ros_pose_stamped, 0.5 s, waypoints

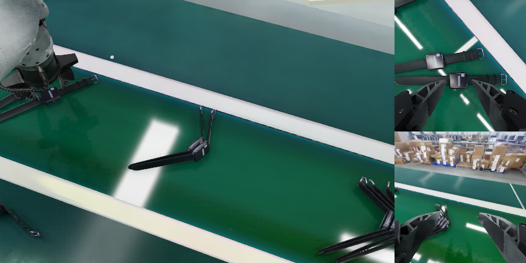R 466 -296 153, 80 22 -56, 26 -96 -1, 79. L 526 519 23, 14 18 -97, 76 -65 0, 52. Camera 96 15 784, 50 19 -85, 36 -93 0
right_pose: {position: {x: 0.4660, y: -0.2957, z: 0.1533}, orientation: {x: -0.876, y: -0.116, z: -0.463, w: 0.065}}
right_gripper: {position: 0.0788}
left_pose: {position: {x: 0.5257, y: 0.5186, z: 0.0233}, orientation: {x: -0.901, y: -0.418, z: -0.103, w: 0.050}}
left_gripper: {position: 0.0521}

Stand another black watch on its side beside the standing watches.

left_pose: {position: {x: 0.5263, y: 0.5209, z: 0.0160}, orientation: {x: -0.901, y: -0.420, z: -0.103, w: 0.049}}
left_gripper: {position: 0.0527}
